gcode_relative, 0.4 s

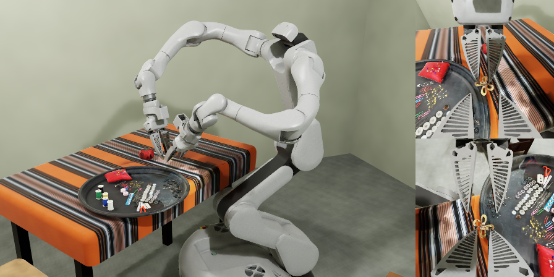R 525 -80 92, -13 38 -91, 95 30 0, 22. L 503 -19 99, 19 -64 -74, -96 -29 1, 54. Camera 985 1677 826, -33 -88 -34, -94 35 0

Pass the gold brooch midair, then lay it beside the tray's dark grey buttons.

T1 G91 G1 X0.0 Y0.0 Z0.0 A0.0 B0.0 C0.0 S18.6
T2 G91 G1 X5.2 Y-14.2 Z-4.8 A0.0 B0.0 C0.0 S52.8
